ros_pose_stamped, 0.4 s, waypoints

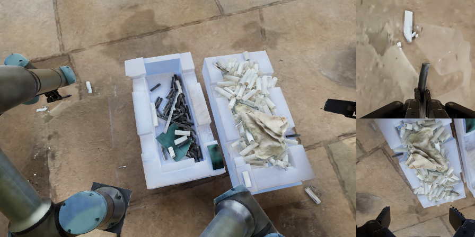R 374 -339 594, 48 1 -88, 1 100 2, 88. L 449 729 59, 0 0 -100, 92 39 0, 8. Camera 107 15 1056, 33 7 -94, 20 -98 0
right_pose: {position: {x: 0.3742, y: -0.3386, z: 0.5940}, orientation: {x: 0.005, y: 0.968, z: 0.007, w: 0.249}}
right_gripper: {position: 0.0876}
left_pose: {position: {x: 0.4488, y: 0.7291, z: 0.0592}, orientation: {x: 0.554, y: 0.833, z: 0.000, w: 0.002}}
left_gripper: {position: 0.0083}

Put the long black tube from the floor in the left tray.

left_pose: {position: {x: 0.4797, y: 0.6193, z: 0.1491}, orientation: {x: 0.431, y: 0.902, z: 0.000, w: 0.001}}
left_gripper: {position: 0.0002}
